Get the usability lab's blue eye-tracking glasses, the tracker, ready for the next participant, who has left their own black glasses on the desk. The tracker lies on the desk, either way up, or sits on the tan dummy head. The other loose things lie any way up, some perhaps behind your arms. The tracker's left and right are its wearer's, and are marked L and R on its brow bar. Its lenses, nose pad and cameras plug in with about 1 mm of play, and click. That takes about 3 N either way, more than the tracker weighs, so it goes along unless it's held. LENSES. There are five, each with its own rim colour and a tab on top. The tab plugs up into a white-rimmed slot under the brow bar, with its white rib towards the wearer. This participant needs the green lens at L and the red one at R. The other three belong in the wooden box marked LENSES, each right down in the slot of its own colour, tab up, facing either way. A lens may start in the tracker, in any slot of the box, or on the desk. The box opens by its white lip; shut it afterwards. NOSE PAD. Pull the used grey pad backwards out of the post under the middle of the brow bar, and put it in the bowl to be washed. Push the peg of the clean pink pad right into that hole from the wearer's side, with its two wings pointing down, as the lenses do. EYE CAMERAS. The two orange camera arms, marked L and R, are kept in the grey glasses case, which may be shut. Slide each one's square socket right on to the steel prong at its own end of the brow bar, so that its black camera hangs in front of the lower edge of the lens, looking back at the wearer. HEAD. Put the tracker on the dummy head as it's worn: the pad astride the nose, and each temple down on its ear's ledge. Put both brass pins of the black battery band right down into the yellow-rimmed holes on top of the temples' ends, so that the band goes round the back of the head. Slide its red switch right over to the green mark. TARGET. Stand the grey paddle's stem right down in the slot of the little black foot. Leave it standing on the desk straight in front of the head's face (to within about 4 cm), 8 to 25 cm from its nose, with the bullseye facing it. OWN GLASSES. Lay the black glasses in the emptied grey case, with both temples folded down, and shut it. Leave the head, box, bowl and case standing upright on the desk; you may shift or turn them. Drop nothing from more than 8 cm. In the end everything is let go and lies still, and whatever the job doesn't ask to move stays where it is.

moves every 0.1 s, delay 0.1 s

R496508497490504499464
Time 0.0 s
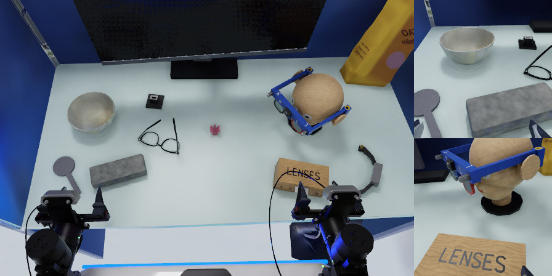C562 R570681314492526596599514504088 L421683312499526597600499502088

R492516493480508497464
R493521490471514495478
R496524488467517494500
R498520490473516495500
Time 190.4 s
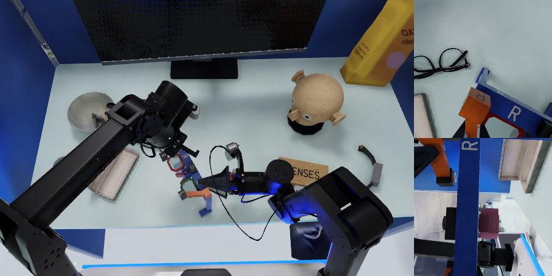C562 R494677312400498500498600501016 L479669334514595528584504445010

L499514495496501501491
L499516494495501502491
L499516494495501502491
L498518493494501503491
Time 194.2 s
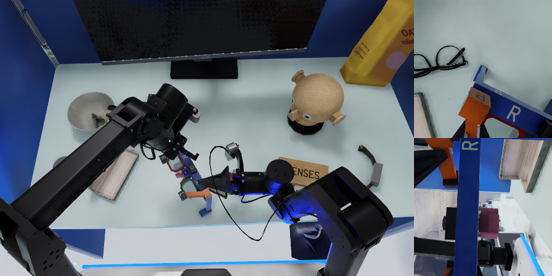C562 R494677312400498500498600502016 L479671333514596526583504444010

L500505500
L499507499500500501491
L499506499
L499507498
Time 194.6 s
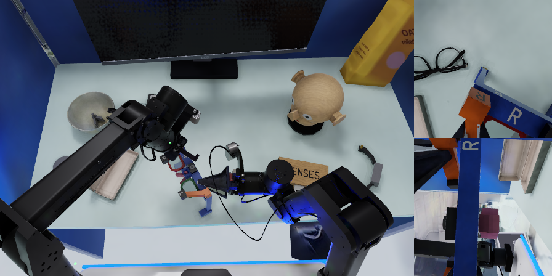C562 R494677312400498500498600501016 L480672334514595527583504444010

L498509497498500502491
L498509496498500502491
L497508496497500502491
L497508496497500502491
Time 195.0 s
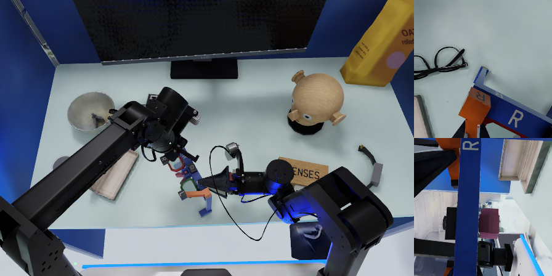C562 R494677312400498500498600502016 L479673334514595527583504444010

L497508496497500502491
L497508496498500503491
L497507496498500503491
L497507496497500502491
L497507496497500502491
L497507496497500502491
L497507496498500502491
L497507496498500502491
L497507496498500502491
L497507496497500503491
L497507496497500503491
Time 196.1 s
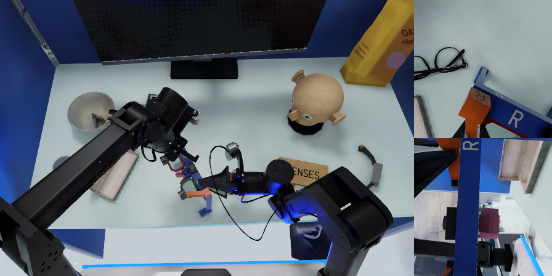C562 R494677312400498500498600502016 L479673334514595527583504444010

L497507496497500502491
L497507496497500502491
L497507496498500502491
L499505497499500501491
L501503499499500500491
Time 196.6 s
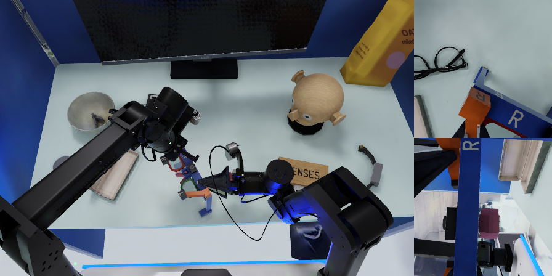C562 R494677312400498500498600502016 L479673334514595527583504444010

L500503499
L500503499
L500503498499500500514
L500503498499500500510
L500503499499500500507
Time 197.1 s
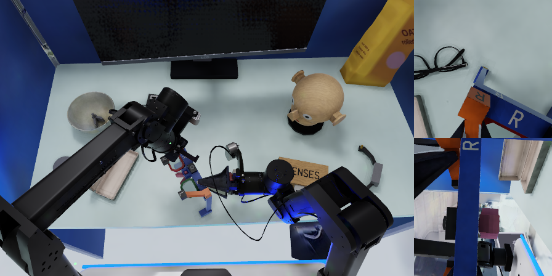C562 R494677312400498500498600502016 L479673333513596526583504444016

hold
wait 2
L499487497
L497476494
L496464493
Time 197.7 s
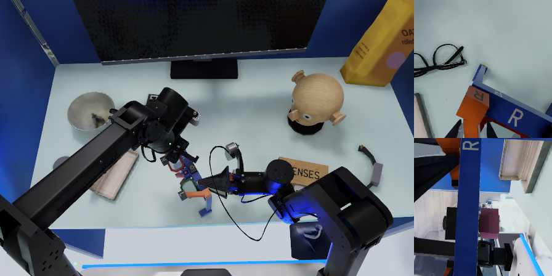C562 R494677312400498500498600502016 L479672333513596526582504444020

L496458493
L485458499504496499500
L472462503507492498500
R500489499 L458471510512488496500
